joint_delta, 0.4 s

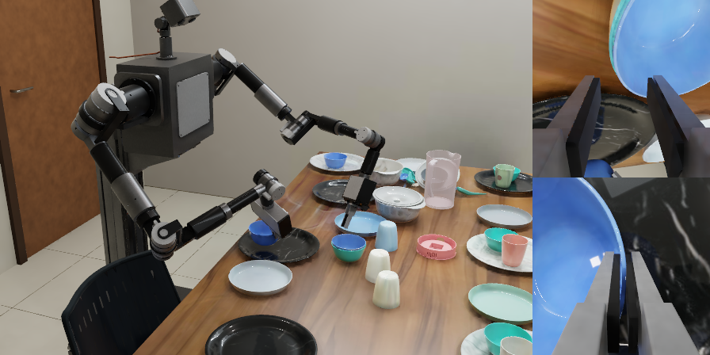R joints 139 -74 -142 -90 68 84 -1, 385 -34 74, -3 51 -86, 83 -47 -31, 2. L joints -142 -93 140 -50 -64 86 -64, 591 80 95, -24 -43 -87, 48 -83 28, 22. Camera 946 -1679 907, -32 88 -34, 94 34 0

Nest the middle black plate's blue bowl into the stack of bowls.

R505500506491503510510498 L492502499489495512489560
